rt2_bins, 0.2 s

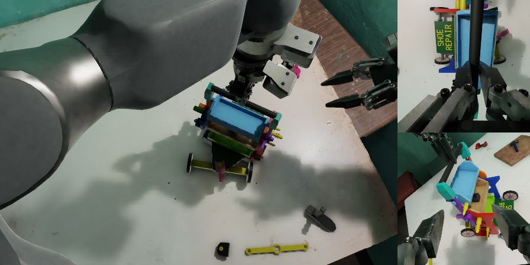R 507 -92 277, -14 89 -43, 93 -3 -38, 60. L 485 73 268, -3 -5 -100, -92 39 1, 12. Camera 183 140 922, 33 2 -94, 6 -100 0

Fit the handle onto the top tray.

0 128 128 128 128 128 128 82 128 127 125 128 129 128 255
